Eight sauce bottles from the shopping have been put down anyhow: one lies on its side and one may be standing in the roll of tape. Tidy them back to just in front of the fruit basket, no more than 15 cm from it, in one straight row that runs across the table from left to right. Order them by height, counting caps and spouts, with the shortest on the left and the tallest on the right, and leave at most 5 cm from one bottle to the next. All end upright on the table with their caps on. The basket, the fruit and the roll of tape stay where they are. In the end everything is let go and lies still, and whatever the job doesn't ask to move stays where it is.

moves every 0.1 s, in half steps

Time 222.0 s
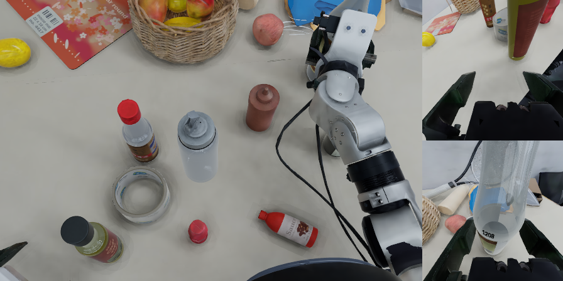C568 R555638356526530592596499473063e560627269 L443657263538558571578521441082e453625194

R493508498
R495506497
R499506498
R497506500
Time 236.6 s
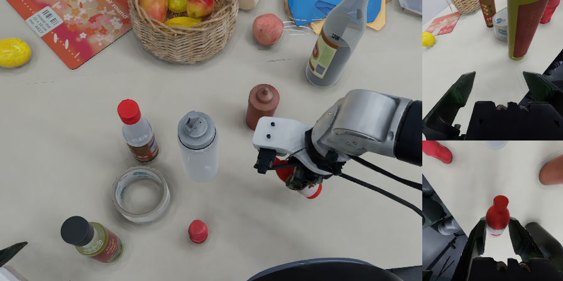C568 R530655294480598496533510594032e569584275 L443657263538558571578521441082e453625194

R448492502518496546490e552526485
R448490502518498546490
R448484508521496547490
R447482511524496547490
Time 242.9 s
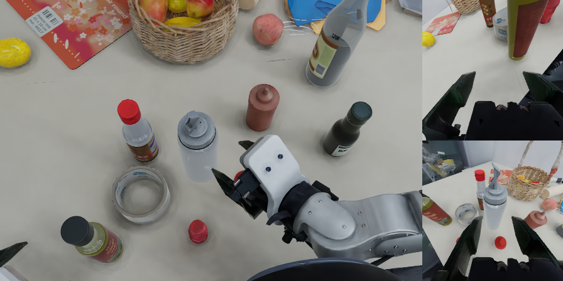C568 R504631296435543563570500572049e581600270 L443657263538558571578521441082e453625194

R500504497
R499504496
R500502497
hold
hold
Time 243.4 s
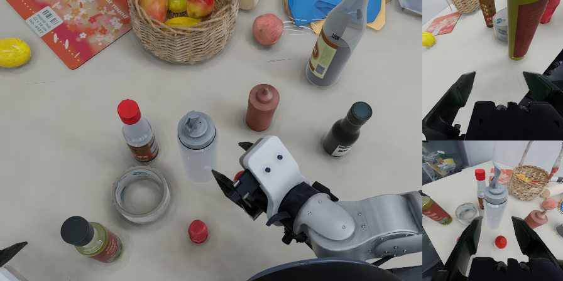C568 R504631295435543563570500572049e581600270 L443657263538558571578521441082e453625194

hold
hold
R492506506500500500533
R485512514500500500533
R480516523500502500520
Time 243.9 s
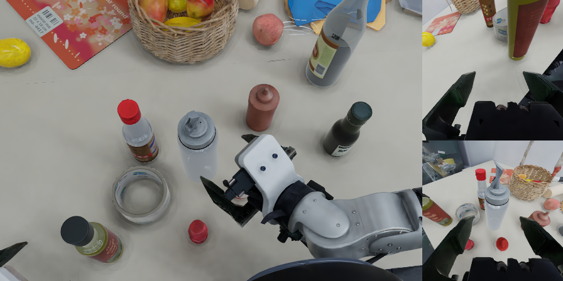C568 R502632296435543563570500572079e579601271 L443657263538558571578521441082e453625194

R481518525
R477522528
R473522531
R475520532
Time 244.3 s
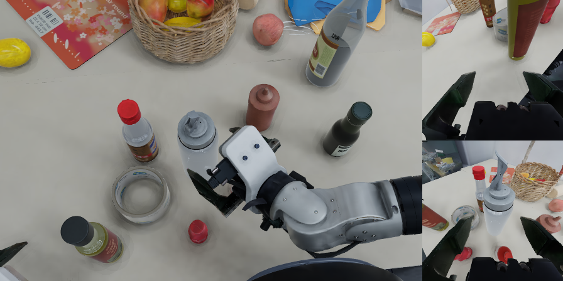C568 R498636300435544562570501572080e575604274 L443657263538558571578521441082e453625194

R486512524
R488508520
R488506517
R485508517
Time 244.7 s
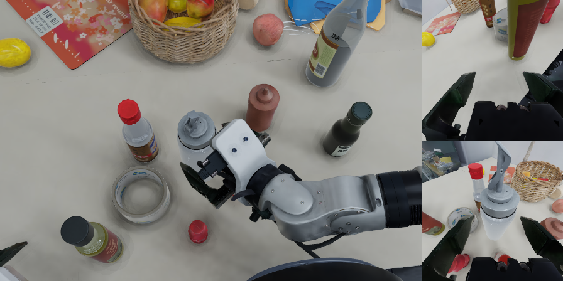C568 R496638303436544563570501571080e572605275 L443657263538558571578521441082e453625194

R488506517
R487504515
R488504514
R488504514
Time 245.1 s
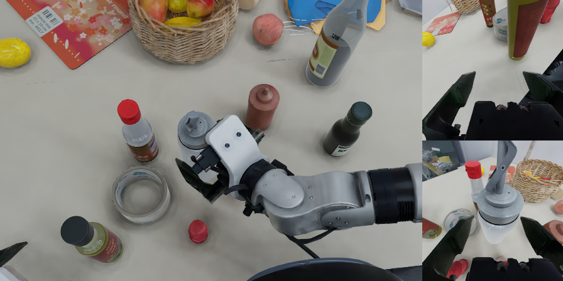C568 R494640305436545563570501571080e570606276 L443657263538558571578521441082e453625194

R491500512
R493498508
R497496505
R495494504
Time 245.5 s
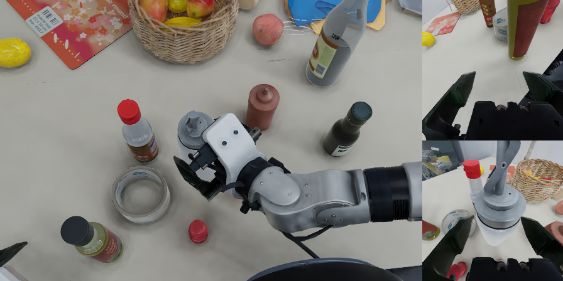C568 R493640306436545563571501571080e569607276 L443657263538558571578521441082e453625194

R497494502
R497494502
R497496502
hold
hold
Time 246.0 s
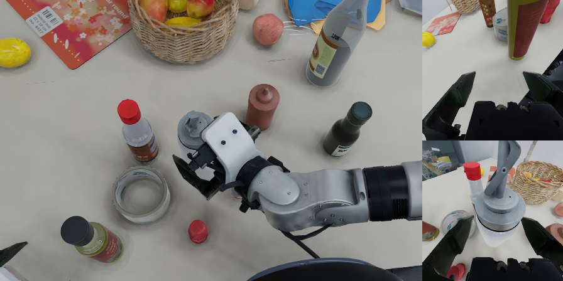C568 R493640306436544563570500571080e569607276 L443657263538558571578521441082e453625194

hold
hold
R500500500500498500490
R500500500500498500490
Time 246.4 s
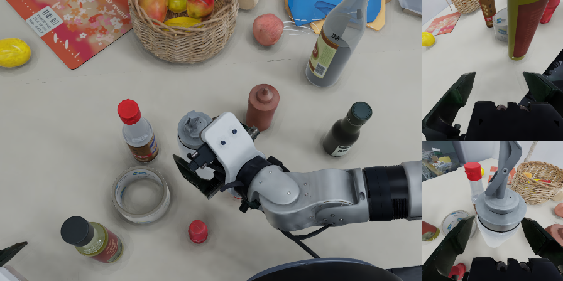C568 R493640306435544563570500572075e569607276 L443657263538558571578521441082e453625194

R500500500500500500481
R503500500502502499481
R503498500502502499481
R499498498500500500481
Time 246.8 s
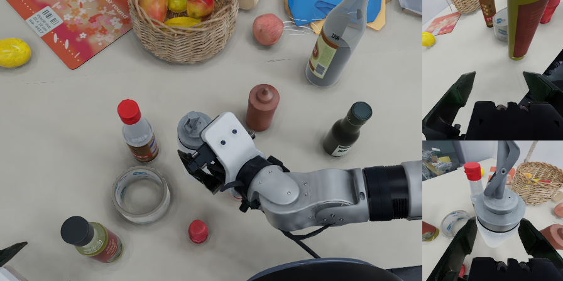C568 R493640306436543563570500571060e569606276 L443657263538558571578521441082e453625194

R498488497500498500490
R498476497500498500490
R499454498498500501490
R497432502
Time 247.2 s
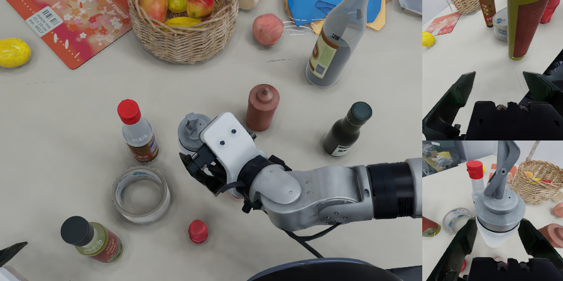C568 R493638305436547562569498573060e569604276 L443657263538558571578521441082e453625194

R494438505501502507490
R492460503501502507490e503496500
R496482501e502508499
R495482504502502506490
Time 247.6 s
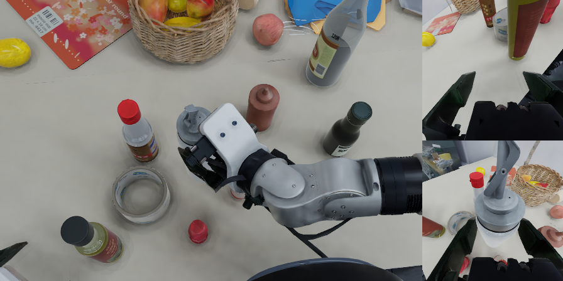C568 R493634305437547561569499572060e570602276 L443657263538558571578521441082e453625194

R495478506503502508490
R494480505503502508490
R495484504503502508490
R497488505
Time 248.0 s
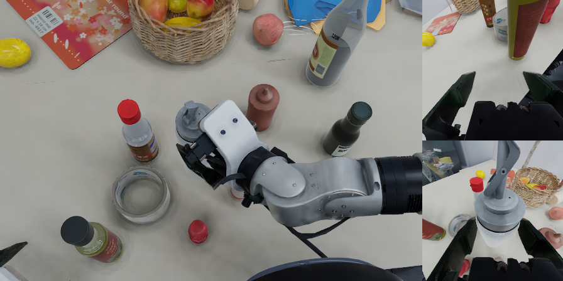C568 R493632306436545562570500572060e570602276 L443657263538558571578521441082e453625194

R498494501
hold
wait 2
R511490527501514502490
R520478555504528502490
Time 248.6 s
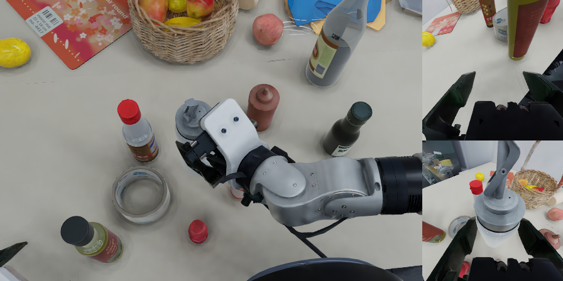C568 R493631308437543565572500570060e569602276 L443657263538558571578521441082e453625194

R519480551501526502490
R520468561496530498490
R519456569489534496490e476484508
R522466584492536496490e472496509
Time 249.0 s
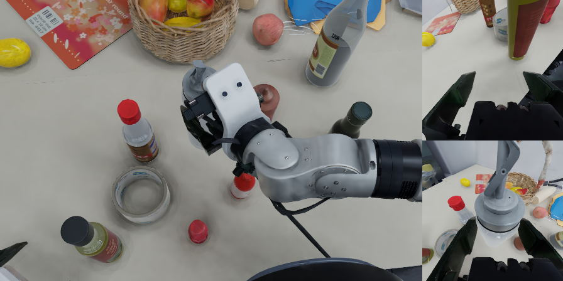C568 R496625319450545574583500556060e567600277 L443657263538558571578521441082e453625194

R529484592494534499490
R525498572499524498490
R529514569502522499490
R527518570507520499490e483532501
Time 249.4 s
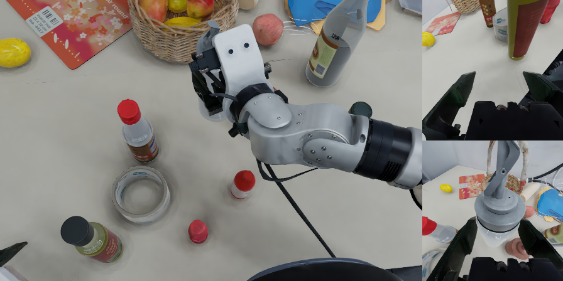C568 R500626331462546581591501542060e563602278 L443657263538558571578521441082e453625194

R527524573510520500490e477540500
R545524574509524498490
R555516571509526498490
R545510554507522499490
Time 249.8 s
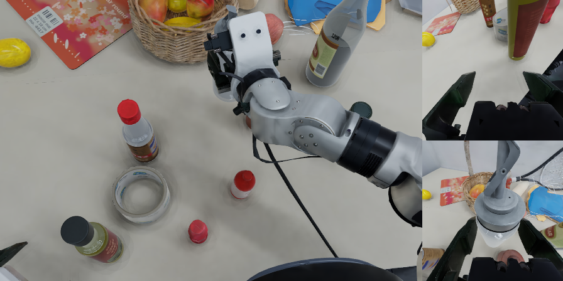C568 R508631343474543587596499529060e561608278 L443657263538558571578521441082e453625194

R552510541502524499490
R565508535499530498490
R564506526499528498490
R574502523499532498490
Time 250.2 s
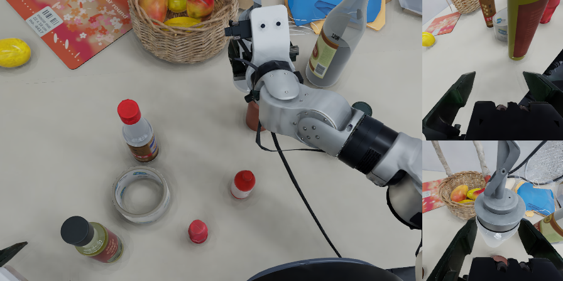C568 R517634348488543589599499514060e561609278 L443657263538558571578521441082e453625194

R573500519497532500490
R564498516497528500490e509510495
R554502514498524501490e505514496
R548502513500520497490
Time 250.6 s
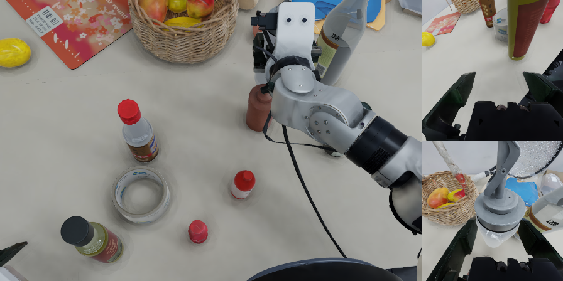C568 R528635351502545589600500497060e562611277 L443657263538558571578521441082e453625194

R530496509503512498490
R521504507502508496490
R515512506502506499490
R515514506503506498490
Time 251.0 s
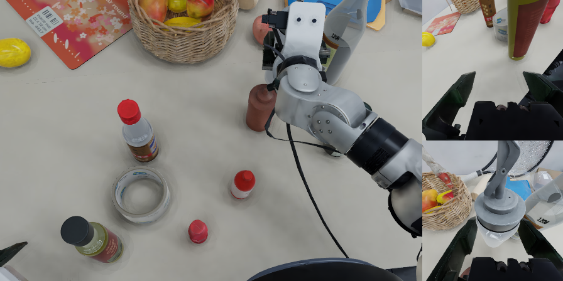C568 R533637352509545589600500490060e562612276 L443657263538558571578521441082e453625194

R511510504
R504508502
R500510503
R498514501
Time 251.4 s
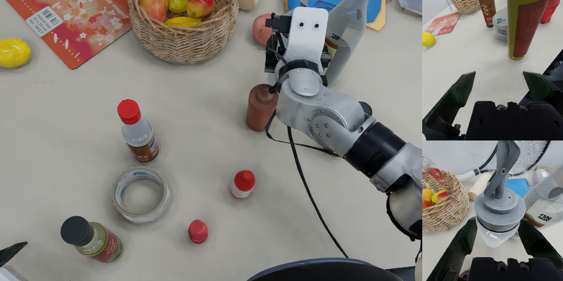C568 R534639352510544589599500489060e562614276 L443657263538558571578521441082e453625194

R498514501
R498510501
R500508500
R499508498
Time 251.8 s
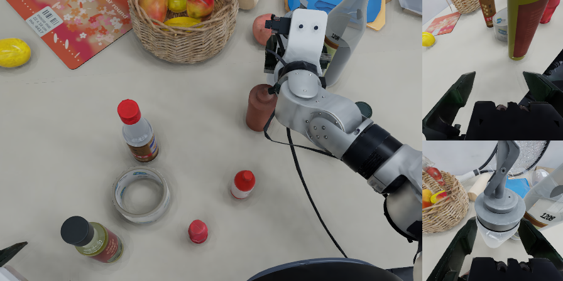C568 R534640352510543590599501488060e562614276 L443657263538558571578521441082e453625194

R498508497496498495490
R498508497496498495490
R498508497496498495490
R499508498
R500508497
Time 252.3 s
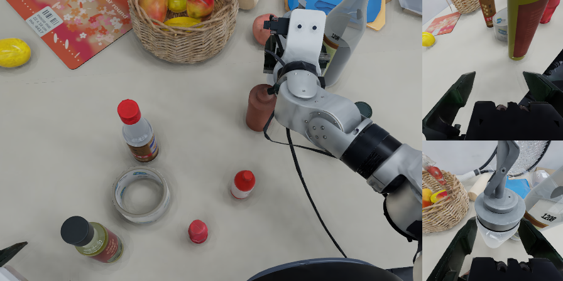C568 R534640353510543590599499489060e562614276 L443657263538558571578521441082e453625194

R500506497
R500506497
R500506497
R500506497
R500504497
R500504497
R499504498
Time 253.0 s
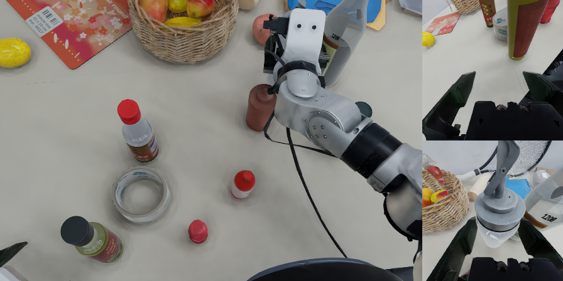C568 R534640353510543590599499489060e562614276 L443657263538558571578521441082e453625194

R499504498
R499504498
R499504498
R499504498
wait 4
R500502500500500500514
R500502500500500500511
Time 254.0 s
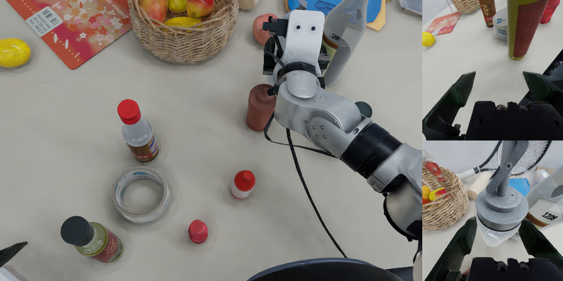C568 R534641352510545589599498490066e562614276 L443657263538558571578521441082e453625194

R501498502501500502507
R502486506
R502486506
R504488505
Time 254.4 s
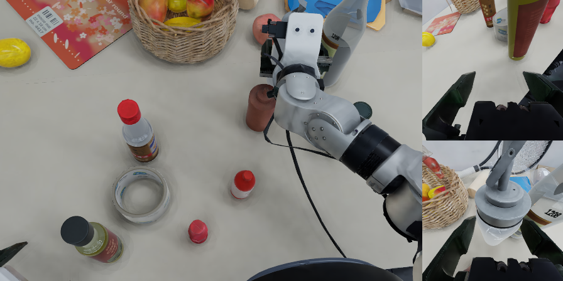C568 R534642352510545589599498490070e562614276 L443657263538558571578521441082e453625194

R502490503
R500492503
R496496501
R497498500
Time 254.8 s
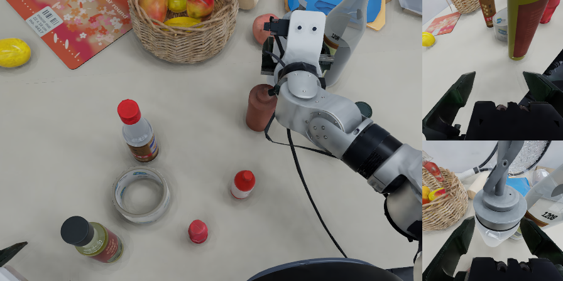C568 R534641352510544589599499489070e562614276 L443657263538558571578521441082e453625194

hold
hold
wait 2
R499494486 L513474495501494492471
R498486471 L527446492504486482471
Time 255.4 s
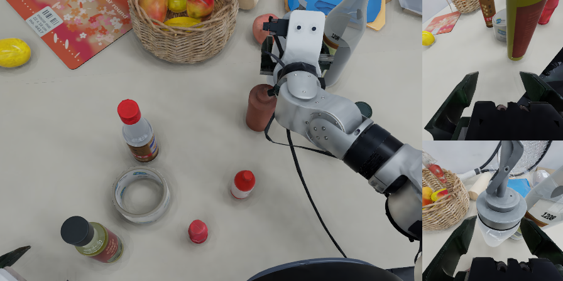C568 R534639351509543590599499490070e563614276 L444656262538558572579519442063e454624193

R496484462 L532430493507484479482
R502488460499494498500 L535422496510482477500
R509486460499490498500 L535420493509482475500
R514486463500488500500 L534428491507482479500
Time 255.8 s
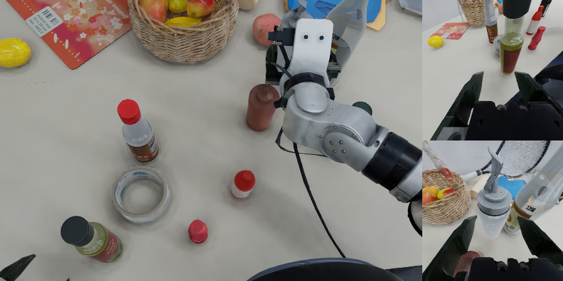C568 R535636345507542590600498493070e570613273 L449643260537550578587510452053e457620186

R520484457500482500500 L534430491507484479500
R529480452502476499500 L534430491506482478500
R538476442502472499500 L529440492505486481500
R535478437500470500500 L523454494503488485500
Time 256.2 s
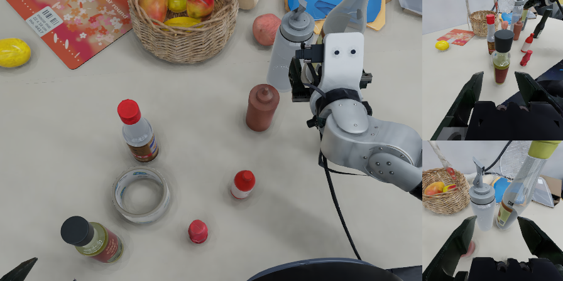C568 R542632337497541591600496505070e582610267 L454632259535543583592501460053e461616181

R537478433500470500500e574472432 L518464494503490488500
R523484454500478500500e547484450 L511476494501492492500
R523488454501478502500 L505488496
R532492450501478502500
